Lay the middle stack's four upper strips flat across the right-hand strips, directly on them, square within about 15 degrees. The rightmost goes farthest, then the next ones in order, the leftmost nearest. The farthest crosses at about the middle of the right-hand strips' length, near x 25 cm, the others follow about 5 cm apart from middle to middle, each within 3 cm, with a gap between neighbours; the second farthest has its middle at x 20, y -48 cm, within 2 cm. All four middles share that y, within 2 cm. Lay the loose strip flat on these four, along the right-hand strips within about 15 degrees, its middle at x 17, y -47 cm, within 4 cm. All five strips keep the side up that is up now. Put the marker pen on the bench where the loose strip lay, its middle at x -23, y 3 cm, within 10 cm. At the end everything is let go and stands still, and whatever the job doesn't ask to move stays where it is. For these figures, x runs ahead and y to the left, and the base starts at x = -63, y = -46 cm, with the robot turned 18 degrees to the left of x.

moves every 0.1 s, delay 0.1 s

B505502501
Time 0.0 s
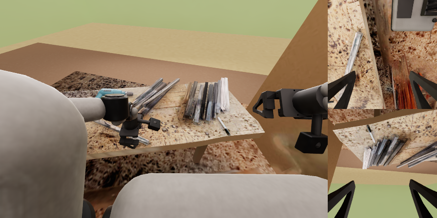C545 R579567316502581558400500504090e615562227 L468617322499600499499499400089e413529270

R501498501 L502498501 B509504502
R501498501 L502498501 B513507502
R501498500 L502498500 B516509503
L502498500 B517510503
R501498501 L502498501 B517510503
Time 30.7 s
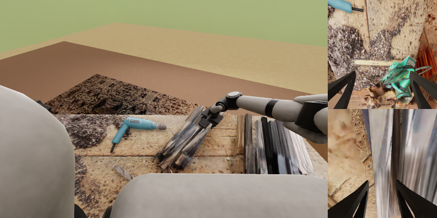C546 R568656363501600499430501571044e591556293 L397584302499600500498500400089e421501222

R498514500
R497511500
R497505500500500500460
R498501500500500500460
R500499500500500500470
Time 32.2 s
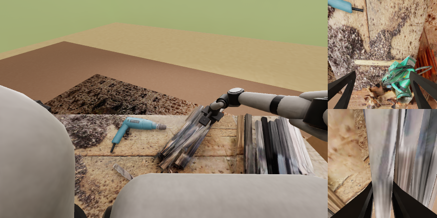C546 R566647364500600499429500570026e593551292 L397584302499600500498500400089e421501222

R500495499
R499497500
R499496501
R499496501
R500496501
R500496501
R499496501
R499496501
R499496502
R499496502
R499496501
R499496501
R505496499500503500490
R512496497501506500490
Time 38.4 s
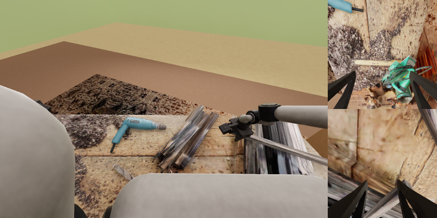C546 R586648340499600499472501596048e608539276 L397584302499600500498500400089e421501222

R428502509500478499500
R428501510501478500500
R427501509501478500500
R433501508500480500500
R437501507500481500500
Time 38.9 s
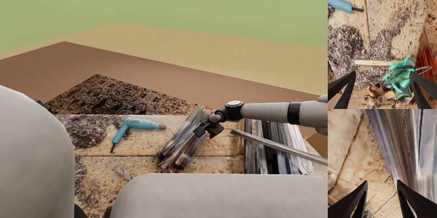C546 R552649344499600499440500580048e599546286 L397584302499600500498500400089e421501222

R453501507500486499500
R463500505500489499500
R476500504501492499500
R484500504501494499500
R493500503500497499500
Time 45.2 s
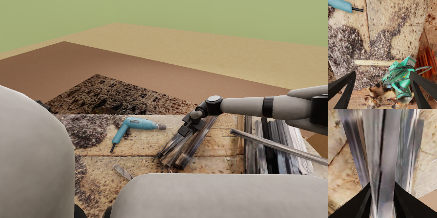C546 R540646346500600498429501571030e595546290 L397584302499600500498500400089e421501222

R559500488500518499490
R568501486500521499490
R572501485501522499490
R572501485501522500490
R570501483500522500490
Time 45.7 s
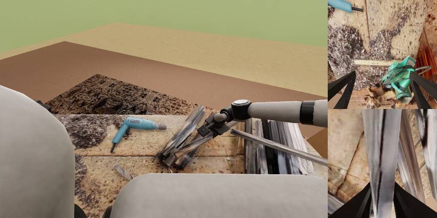C546 R571645339500600499457501590030e606539279 L397584302499600500498500400089e421501222

R570501483500522500490
R569500485501522500490
R571500486501523499490
R574501484500523499490
R573502484500522499490
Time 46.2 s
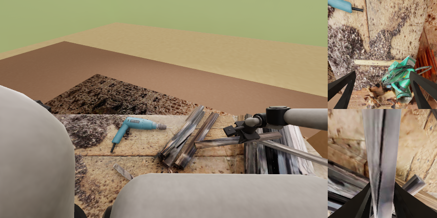C546 R603645331499600498495502600030e613534267 L397584302499600500498500400089e421501222

R573501484501522499490
R571501483501522499490
R569502483500521500490
R568502484500521500490
R555512485500517500490
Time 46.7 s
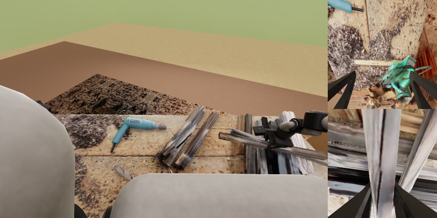C546 R637645325499600500532500595030e616535263 L397584302499600500498500400089e421501222

R543522486499513500490
R522531490499507500490
R504535495
R495529498
R498520502
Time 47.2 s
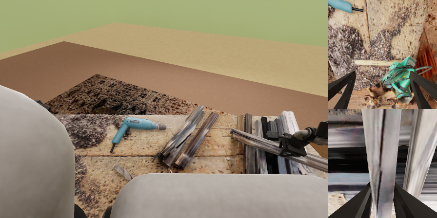C546 R647657321498600499544502590030e615543266 L397584303499600500498500400089e421501222

R503512500
R507509498
R505505498500500499514
R504502499500500499514
R504501499500500499513
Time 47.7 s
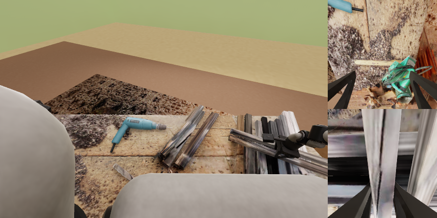C546 R648660321499600499544501590039e614547267 L397584302499600500498500400089e421501222

R503502497
R503502497
R503502497
R502502497
R503502496
R502502496
R502502497
R502502497
R502502497
R502502496
R502502496
R502502496
R502502497
R502502497
R502502497
R502502497
R502502497
R502501498
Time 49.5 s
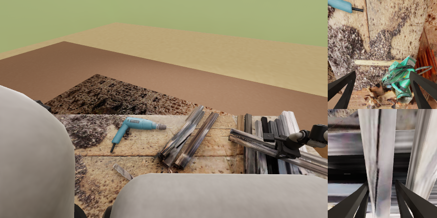C546 R649660321499600499544501590042e615547267 L397584302499600500498500400089e421501222

R501501498
R501501498
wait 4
R500494499
R500487499
R499471501
R500456503
R488457502501497500487
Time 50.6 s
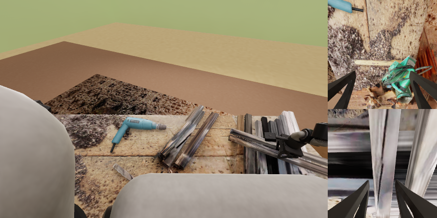C546 R648652321500600499543501591042e615541265 L397584302499600500498500400089e421501222

R477466500500494500487
R455483498500489501493
R440494498500485501500
R431499499500483500500
R431499499501483500500
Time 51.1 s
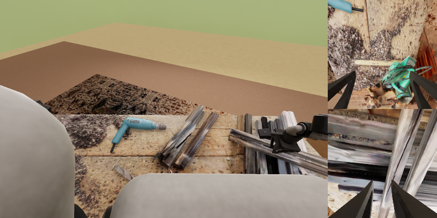C546 R625645318500600498524502597029e616530259 L397584302499600500498500400089e421501222

R431497501502483500500
R430498500501482500500
R428499500500482500500
R427499501500482501500
R427499499500482501500
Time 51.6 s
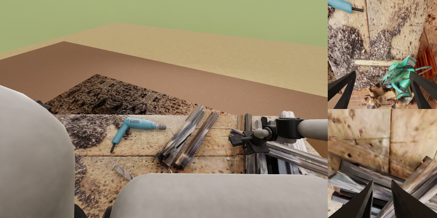C546 R591645318500600499493501600029e614530263 L397584302499600500498500400089e421501222

R427499496500482500500
R426499496500482500500
R425499497499482501500
R426499497499482501500
R426500496499481500500
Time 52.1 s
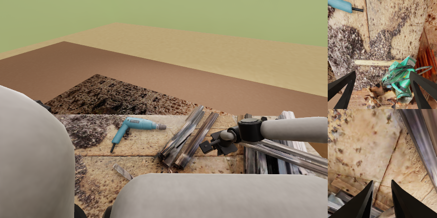C546 R557645317500600499463501593029e607537275 L397584302499600500498500400089e421501222

R425500494499481500500
R425499495500481501500
R426499495500482501500
R429500496500482500500
R433500495499483500500
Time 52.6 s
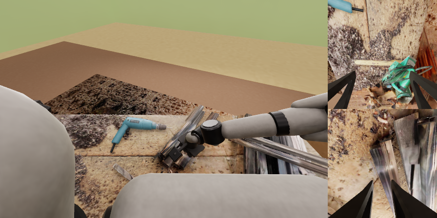C546 R521646316500600500435500576029e592547290 L397584302499600500498500400089e421501222

R438500494499484500500
R451501495499488499500e461508519
R459500495499490500500e467505514
R473500494499493499500
R482499496499495499500
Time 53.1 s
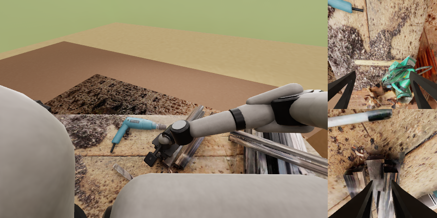C546 R498646314499600500421499562029e576552299 L397584302499600500498500400089e421501222

R492500497
R499501498
hold
R502501499
R502500499
R502500499
R501500498
R501500498
R501500498
R502500498
R502500498
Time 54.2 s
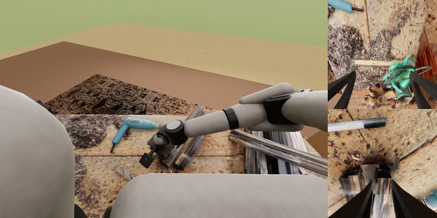C546 R496646314500600500420500560029e573553300 L397584302499600500498500400089e421501222

hold
hold
R501507499
R501513499
R502521501
R499524499
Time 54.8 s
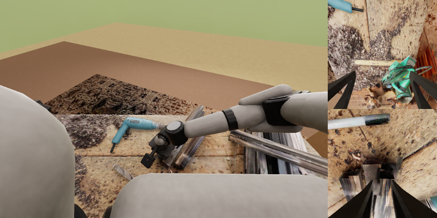C546 R498650314502600499421502561029e573555300 L397584302499600500498500400089e421501222

R498523500
R498521499
R500515504
R503510508
R506504513
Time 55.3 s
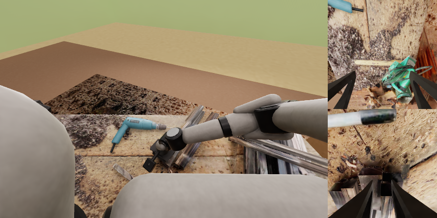C546 R499659315502600498420502560029e571560299 L397584302499600500498500400089e421501222

R508501516
R510500518
R512501517
R514501510
R515501503
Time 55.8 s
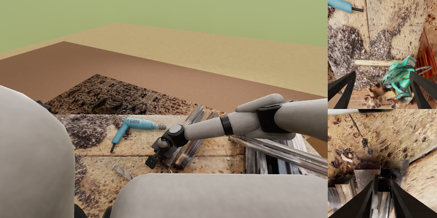C546 R500659318500600498419501559029e573559299 L397584302499600500498500400089e421501222

R517500495
R518501491
R517501492
R512500494
R506493498
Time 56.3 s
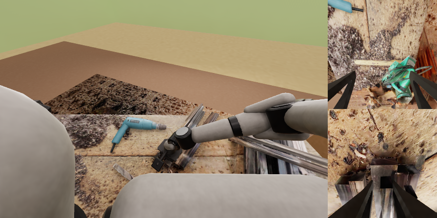C546 R507660315501600498420502560030e577557298 L397584302499600500498500400089e421501222

R502488500
R500475503
R500465503
R505468513
R510475523
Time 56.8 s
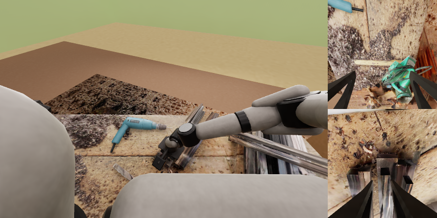C546 R508649316500600499419501559030e581551297 L397584302499600500498500400089e421501222

R522491534500500500500
R529502541500498500500
R533507547
R529507544500499500500
R520504537e497498503
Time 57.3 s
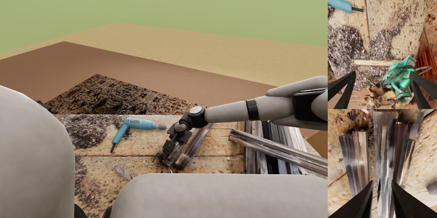C546 R521648335501600498418502557030e584546297 L397584302499600500498500400089e421501222

R516505529e495499503
R507502517
R501500511500499501500
R498499506
R498499503
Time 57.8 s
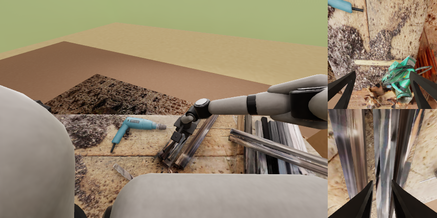C546 R527650343502600498417502556030e583546298 L397584302499600500498500400089e421501222

R497498502
R497498502
R498499502
R498499502
R498499502
R498499501
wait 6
R497503499501501501508
R494508497501501501508
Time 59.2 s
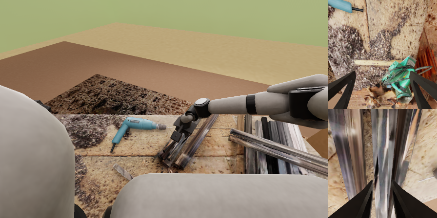C546 R526650344501600499417501556032e582547298 L397584302499600500498500400089e421501222

R496515496500501500505
R497519496
R501520498
R502519499
R501515499
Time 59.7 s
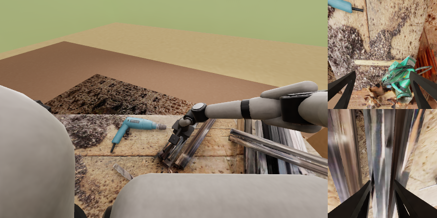C546 R524657343500600499418500557037e581551298 L397584302499600500498500400089e421501222

R501512498
R501507499500500500464
R501504499500500500464
R501502499500499499478
R501501499500499499484
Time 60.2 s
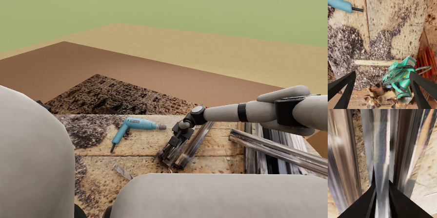C546 R524660343500600499418500558017e580553298 L397584302499600500498500400089e421501222

R501501500500500500484
R502501500500500500484
R502496499
R501491499
R500478499
R501465501
R503462504
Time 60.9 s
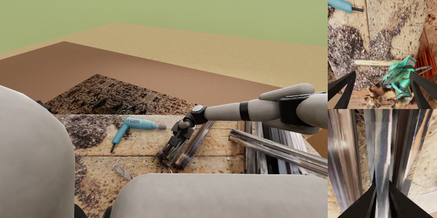C546 R523654341499600498417500556017e581550298 L397584302499600500498500400089e421501222

R505466506
R504477503
R502484503
R502491502
R501495502
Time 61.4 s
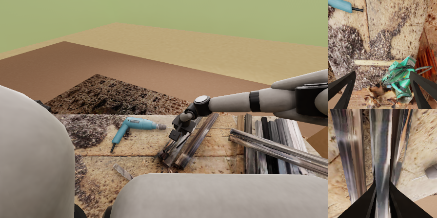C546 R524644342499600499417500556017e584543297 L397584302499600500498500400089e421501222

R502496502
R501496502
R501497502
R501497502
R501497503
R501497502
R501497502
R501497502
R501497502
R501497502
R501497502
R500497502
R500498501
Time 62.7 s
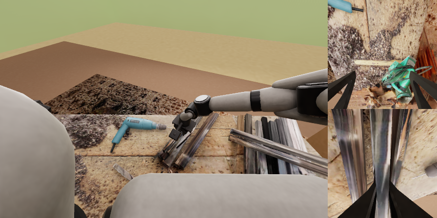C546 R524644342500600499418500557017e585542297 L397584302499600500498500400089e421501222

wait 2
R506499499500503499490
R513499497500505499490
R531500493500511500490
R545502490500517500490
R561503487499523499490
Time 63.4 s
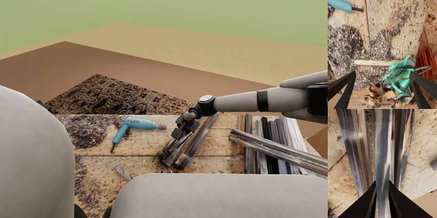C546 R533643340500600499426500568017e590540293 L397584302499600500498500400089e421501222

R569502486500526499490
R572500485501528500490
R573500485500528500490
R572501484500528499490
R571502483500528499490
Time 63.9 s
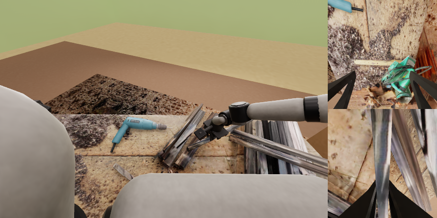C546 R566643332500600498466501594017e604533279 L397584302499600500498500400089e421501222

R570502482500527500490
R570501483500527500490
R572501484501528499490
R574502485501529499490
R573504483500528498490
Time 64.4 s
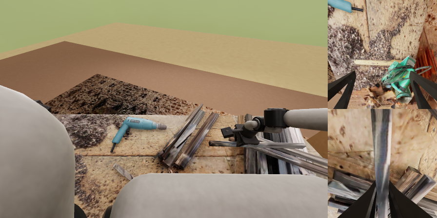C546 R598643324498600499512501599017e612529266 L397584302499600500498500400089e421501222

R570505483500526498490
R554516486500520499490
R541527489500515500490
R520534492500508500490
R505537494
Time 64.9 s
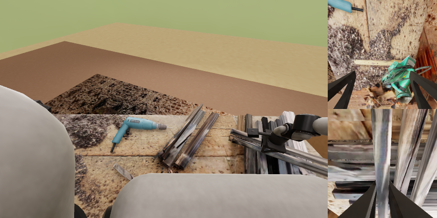C546 R624650319501600499544500590017e614532263 L397584302499600500498500400089e421501222

R497530498
R498521501
R501513501
R505510498
R504506499500500500514
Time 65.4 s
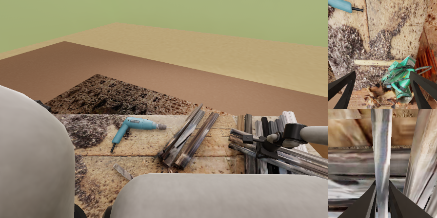C546 R621660319499600498544502590017e614539267 L397584302499600500498500400089e421501222

R504503500501500499514
R503503498500500499513
R501503496
R501503496
R500503496
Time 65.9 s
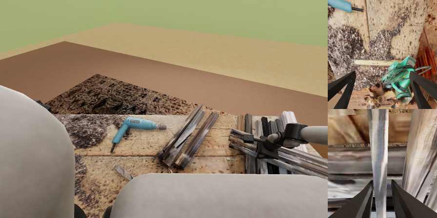C546 R622660320500600500544500590030e614537266 L397584302499600500498500400089e421501222

R501504496
R501504495
R500504496
R500503496
R500503496
R501503496
R501504496
R500504496
R500503496
R500503496
R501504496
R501504495
R500503496
R500503496
R501504495
R501497495
R500489496
R499473497
R501460497499499500500
R489464504500494500505
R478474512500489499505
R456492520499480500500
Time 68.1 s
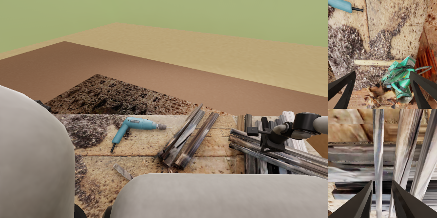C546 R619643323500600501538499593034e613530264 L397584303499600500498500400089e421501222

R441504527498475500500
R432509532499472501500
R429509532499471501500
R432508533499471501500
R434508534499472500500
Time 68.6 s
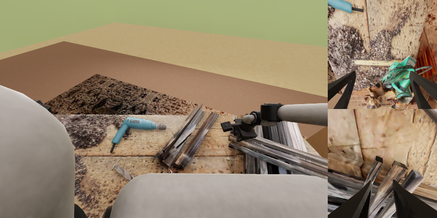C546 R589645339500600500493500600034e607535276 L397584302499600500498500400089e421501222

R435508534499472500500
R432507535499471500500
R432508534499471500500
R432509533499472501500
R436510528499474501500
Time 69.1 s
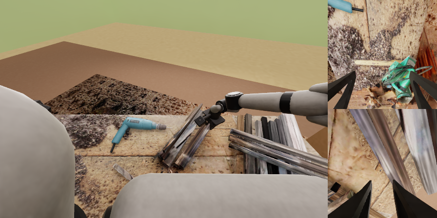C546 R558646359500600501447500585034e592544292 L397584302499600500498500400089e421501222

R440511524499475500500
R451510519498479500500
R459509515498483500500
R473508507499489499500
R483508502499493499500
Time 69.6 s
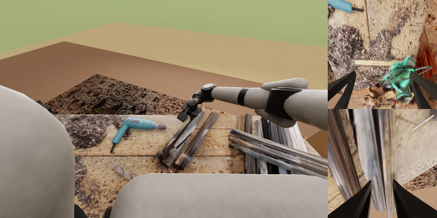C546 R535648372499600501423499564034e574551302 L397584302499600500498500400089e421501222

R493507498498496499500
R500506496
R502505495
R503506495
R502506495
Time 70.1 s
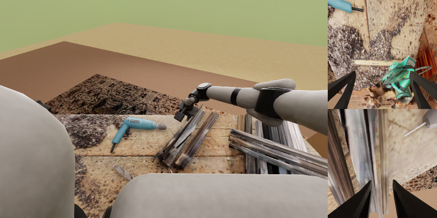C546 R533648372500600501422499562034e570553304 L397584302499600500498500400089e421501222

R502505495
R502505495
R502505495
R502505495
R502505495
R501505496
R501504497
R502502499
R502501500
R502501500
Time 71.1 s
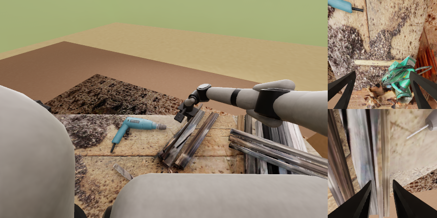C546 R533649371500600500421500562034e569553304 L397584302499600500498500400089e421501222

hold
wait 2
R504505500500498500500
R506509501500497500500
R503514501
R497516501
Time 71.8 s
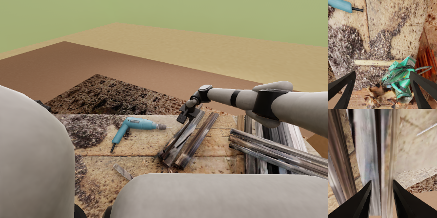C546 R538653371502600499420503560034e568555304 L397584302499600500498500400089e421501222

R493516500
R494516500
R495513500
R494510500
R494505501501499502467
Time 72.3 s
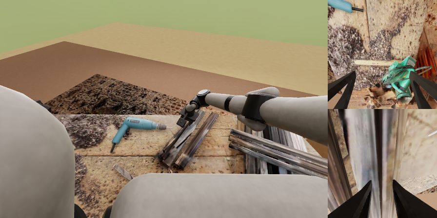C546 R537660371502600499420502560034e563559304 L397584302499600500498500400089e421501222

R495501501501499502467
R497499501500500501480
R498499501500500501488
R498499501500501501488
R498499501501500501488
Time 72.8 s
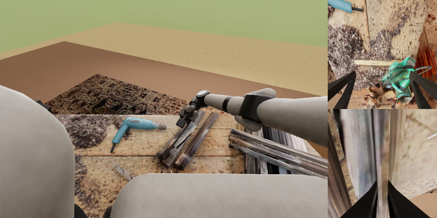C546 R536660371501600499419501559014e563559304 L397584302499600500498500400089e421501222

R498491501
R497483501
R497469503
R499456507
R500460509
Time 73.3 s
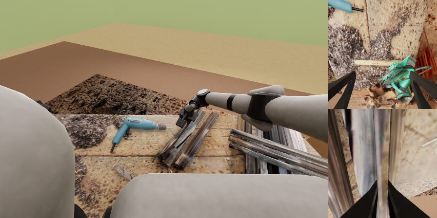C546 R535653369501600498418502558014e567556304 L397584302499600500498500400089e421501222

R501472508
R501488504
R499494501
R497496502
R497495503
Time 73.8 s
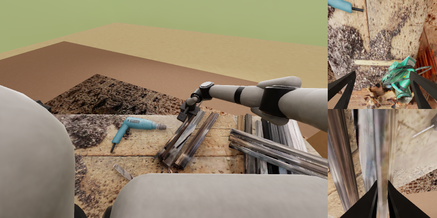C546 R536647370501600499419502558014e571551303 L397584302499600500498500400089e421501222

R497495503
R497495503
R496495503
R496495503
R496495503
R497495503
R497495503
R497496503
R498497502
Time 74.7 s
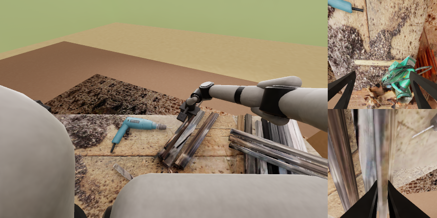C546 R536647370501600499419501558014e574550302 L397584302499600500498500400089e421501222

R498496502
R498496503
R498496503
R498497503
R499497502
R499496502
R499497503
R498497502
R499497502
R505497498500503501490
R510497494500505501490
R527497485501511500490
R540496478501516500490
R554495470501520500490
R563495467502523500490
